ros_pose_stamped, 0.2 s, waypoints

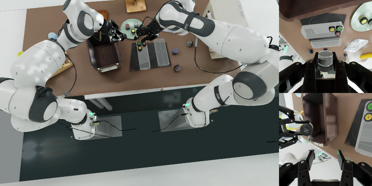R 359 -38 258, -6 71 -71, 6 -70 -71, 57. L 399 64 246, 2 -61 -79, 100 -5 6, 33. Camera -209 7 1086, 28 -2 -96, -10 -99 -1
right_pose: {position: {x: 0.3591, y: -0.0383, z: 0.2585}, orientation: {x: -0.923, y: -0.038, z: 0.018, w: 0.383}}
right_gripper: {position: 0.0567}
left_pose: {position: {x: 0.3994, y: 0.0637, z: 0.2459}, orientation: {x: 0.694, y: 0.644, z: -0.212, w: 0.241}}
left_gripper: {position: 0.0326}

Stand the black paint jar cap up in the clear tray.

right_pose: {position: {x: 0.3591, y: -0.0382, z: 0.2585}, orientation: {x: -0.923, y: -0.037, z: 0.017, w: 0.382}}
right_gripper: {position: 0.0569}
left_pose: {position: {x: 0.3761, y: 0.0403, z: 0.2339}, orientation: {x: 0.661, y: 0.670, z: -0.219, w: 0.257}}
left_gripper: {position: 0.0000}
